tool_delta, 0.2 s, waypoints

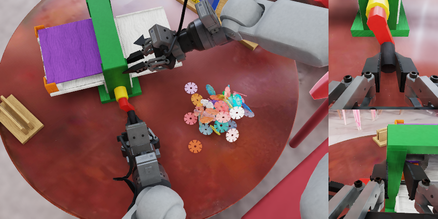R -91 829 478, -91 35 -24, -26 0 97, 21. L -80 944 391, -24 43 87, 96 0 27, 20. Camera 971, 0 91 41, 100 0 0

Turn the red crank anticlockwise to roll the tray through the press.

R500500500500500500479 L507518497499499500480
